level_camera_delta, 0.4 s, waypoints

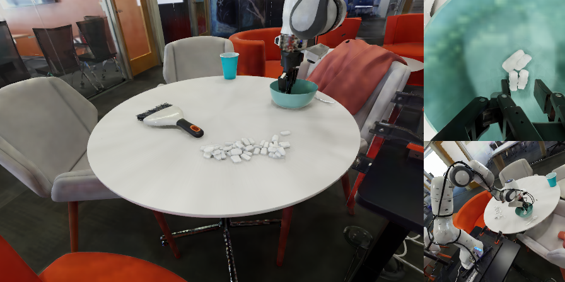R 261 338 799, 0 100 0, -61 0 -80, 34. Camera 371, -4 55 83, 100 7 0

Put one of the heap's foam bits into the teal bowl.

R499446479500481500499
